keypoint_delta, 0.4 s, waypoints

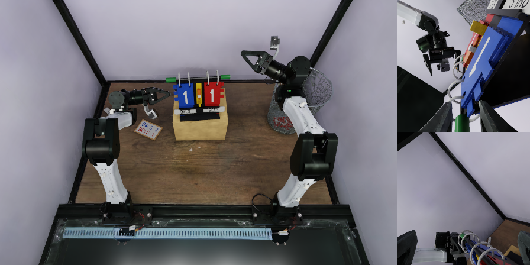R 159 523 638, -87 -19 46, 24 67 71, 93. L -135 672 587, 99 -4 9, -3 70 71, 23. Camera 959, -1 86 52, 100 1 0

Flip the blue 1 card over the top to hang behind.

R500500500499497497501503503 L502521503499501508501506492
